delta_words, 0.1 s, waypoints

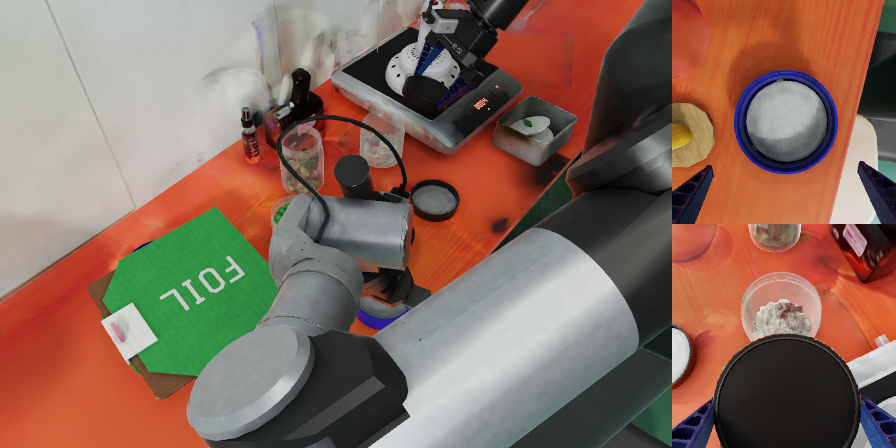R 174 639 862, -58 77 -25, -40 0 92, 92. L 58 686 442, 19 91 38, 90 0 -44, 103. Camera 772, 0 77 64, 100 0 0

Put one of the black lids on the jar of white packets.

R left 29 down 9 near 16 tipnear 1 close 18 L left 1 tipaway 0 open 1
